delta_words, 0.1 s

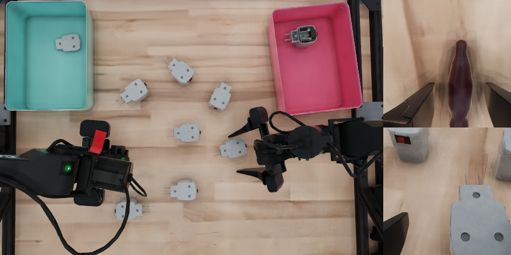R 122 651 -35, -80 57 -18, -23 -1 97, 79. L -205 687 -54, -1 100 -1, -7 -1 -100, 36. Camera 700, 2 100 4, 100 -2 0

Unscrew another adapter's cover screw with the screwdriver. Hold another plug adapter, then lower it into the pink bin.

R left 2 down 12 tipaway 0 open 1 L tipaway 0 close 1
